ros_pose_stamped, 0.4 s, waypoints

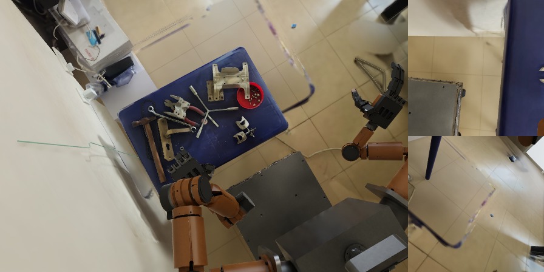R 332 -557 102, 78 -3 -63, 1 100 -4, 150, tips -94 -46 167, -184 -207 115, -160 -231 111, -37 -91 43, -19 -109 34. L 409 311 44, -4 -12 -99, 68 72 -12, 76, tips -94 69 154, -122 147 152, -97 167 150, -37 91 42, -18 109 35. Camera 376 268 1474, 9 -5 -99, -49 -87 0
right_pose: {position: {x: 0.3324, y: -0.5566, z: 0.1020}, orientation: {x: -0.004, y: 0.903, z: -0.018, w: 0.429}}
right_gripper: {position: 0.1500}
right_thumb: {thumb_x: -0.0941, thumb_y: -0.0456, thumb_z: 0.1671}
right_index: {index_x: -0.1844, index_y: -0.2070, index_z: 0.1148}
right_middle: {middle_x: -0.1604, middle_y: -0.2310, middle_z: 0.1114}
right_ring: {ring_x: -0.0374, ring_y: -0.0905, ring_z: 0.0426}
right_little: {little_x: -0.0190, little_y: -0.1092, little_z: 0.0345}
left_pose: {position: {x: 0.4085, y: 0.3109, z: 0.0437}, orientation: {x: 0.368, y: 0.928, z: -0.065, w: 0.004}}
left_gripper: {position: 0.0765}
left_thumb: {thumb_x: -0.0937, thumb_y: 0.0685, thumb_z: 0.1536}
left_index: {index_x: -0.1216, index_y: 0.1475, index_z: 0.1524}
left_middle: {middle_x: -0.0971, middle_y: 0.1666, middle_z: 0.1505}
left_ring: {ring_x: -0.0370, ring_y: 0.0906, ring_z: 0.0424}
left_little: {little_x: -0.0185, little_y: 0.1091, little_z: 0.0349}

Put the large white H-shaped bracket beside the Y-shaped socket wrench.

right_index: {index_x: -0.1843, index_y: -0.2069, index_z: 0.1149}
right_middle: {middle_x: -0.1601, middle_y: -0.2307, middle_z: 0.1118}
right_ring: {ring_x: -0.0376, ring_y: -0.0906, ring_z: 0.0424}
left_pose: {position: {x: 0.4156, y: 0.3380, z: 0.0491}, orientation: {x: 0.354, y: 0.934, z: -0.047, w: 0.015}}
left_gripper: {position: 0.0746}
left_ring: {ring_x: -0.0373, ring_y: 0.0908, ring_z: 0.0420}
left_little: {little_x: -0.0188, little_y: 0.1093, little_z: 0.0341}
